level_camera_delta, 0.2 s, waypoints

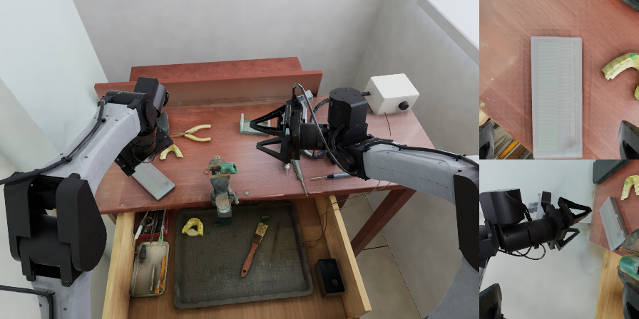R 44 509 440, -97 17 19, 19 97 13, 85. L -243 618 458, -27 93 25, 68 0 74, 85. Camera 727, 0 81 59, 100 0 0

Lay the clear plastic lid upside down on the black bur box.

done
